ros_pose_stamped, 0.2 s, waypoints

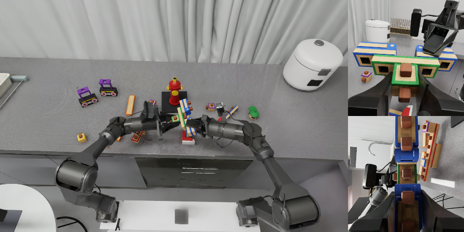R 261 -47 201, 32 91 -27, 4 -30 -95, 31. L 287 14 184, 20 -98 -7, -98 -21 3, 31. Camera -145 11 870, 55 1 -83, 3 -100 0
right_pose: {position: {x: 0.2612, y: -0.0467, z: 0.2007}, orientation: {x: -0.792, y: 0.079, z: -0.143, w: 0.588}}
right_gripper: {position: 0.0311}
left_pose: {position: {x: 0.2868, y: 0.0137, z: 0.1838}, orientation: {x: 0.576, y: -0.452, z: 0.522, w: 0.439}}
left_gripper: {position: 0.0311}

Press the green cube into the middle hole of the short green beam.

right_pose: {position: {x: 0.2388, y: -0.0313, z: 0.1907}, orientation: {x: -0.799, y: 0.048, z: -0.090, w: 0.593}}
right_gripper: {position: 0.0000}
left_pose: {position: {x: 0.2762, y: 0.0032, z: 0.2102}, orientation: {x: 0.543, y: -0.451, z: 0.535, w: 0.464}}
left_gripper: {position: 0.0000}
